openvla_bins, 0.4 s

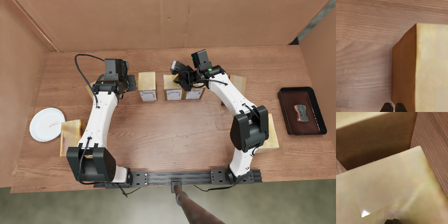R 38 -150 843, -65 1 76, 33 -89 30, 0. L -177 -135 804, 11 -25 96, 98 -13 -15, 4. Camera 908, -1 -32 -95

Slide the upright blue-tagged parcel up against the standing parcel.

128 130 130 128 128 129 0 107 106 153 132 142 140 0
